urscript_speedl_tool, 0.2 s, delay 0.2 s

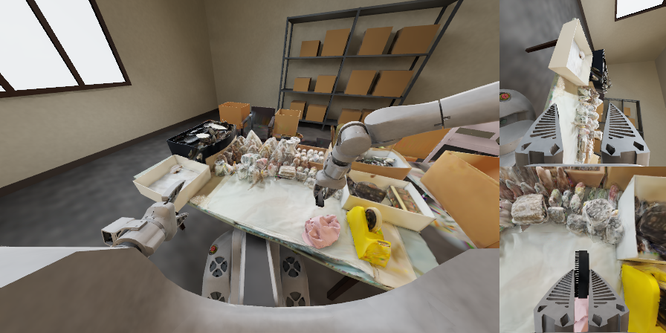R 329 497 453, 8 97 22, 94 -1 -33, 33. L -242 388 342, -1 39 92, 2 -92 39, 119. Base. Camera 587, 0 58 81, 100 1 0

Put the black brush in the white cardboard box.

speedl(in_tool([0.019, 0.007, -0.057, 0.00, 0.00, 0.00]), a=5) # right
rq_move(197) # right
speedl(in_tool([0.000, 0.000, 0.000, 0.00, 0.00, 0.00]), a=5) # left
rq_move(3) # left
set_base([0.000, 0.000, 0.00])
